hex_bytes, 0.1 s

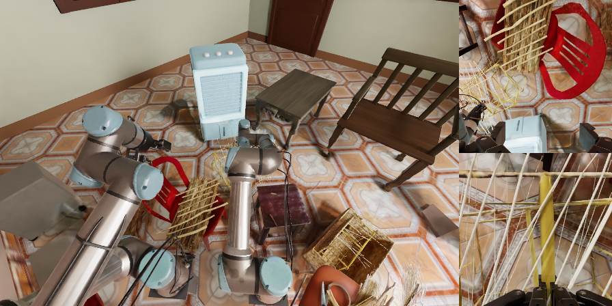R 92 1077 904, 0 100 0, -88 0 -47, 7. L -295 546 488, 5 87 48, -100 2 6, 88. Camera 1424, 0 76 65, 100 1 0

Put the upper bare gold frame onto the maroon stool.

8058017BD800800800FFF800800800800800800000
